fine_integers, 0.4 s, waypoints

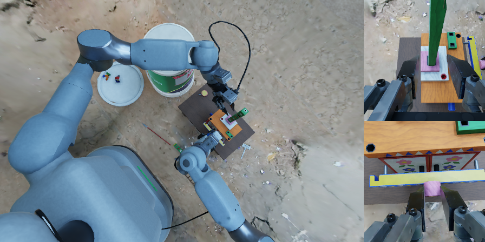R 424 -48 274, 50 1 -87, 1 -100 -1, 19. L 540 -13 386, 1 -71 -70, -100 -1 0, 33. Camera 274 3 1205, 9 11 -99, 77 -64 0
42355,-4767,27417,-30234,-184,-8071,1879,54037,-1279,38560,17645,-17441,7400,3284

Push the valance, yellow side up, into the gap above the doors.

42354,-4743,27417,-30234,-190,-8071,0,53958,-4344,35448,17781,-17443,7446,3163
